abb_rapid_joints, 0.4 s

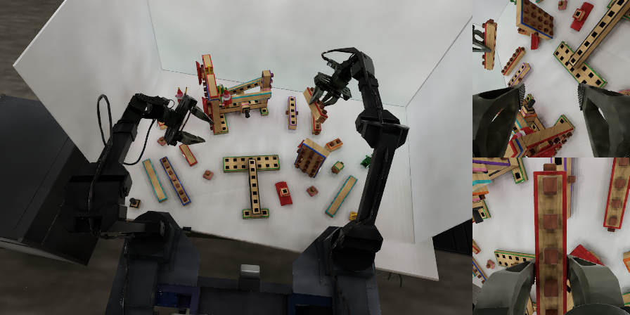R joints -5 41 -35 27 90 -6, 522 -220 189, -9 46 -89, -4 -89 -45, 31. L joints 5 -15 35 -53 73 -20, 291 152 298, 15 -75 -65, -62 44 -65, 56. Camera -197 31 996, 50 3 -87, 7 -100 1
T_ROB_R: MoveAbsJ [-4.7,41.1,-35.1,27.1,90.2,-5.5], vmax, fine, tool0;
T_ROB_R: g_MoveTo 31.4;
T_ROB_L: MoveAbsJ [5.5,-15.4,35.1,-53.1,73.4,-20.0], vmax, fine, tool0;
T_ROB_L: g_MoveTo 55.5;

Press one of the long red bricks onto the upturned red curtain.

T_ROB_R: MoveAbsJ [-3.5,38.4,-32.0,31.6,91.6,-5.7], vmax, fine, tool0;
T_ROB_R: g_MoveTo 0.0;
T_ROB_L: MoveAbsJ [4.1,-13.9,34.1,-58.3,73.9,-21.3], vmax, fine, tool0;
T_ROB_L: g_MoveTo 55.4;
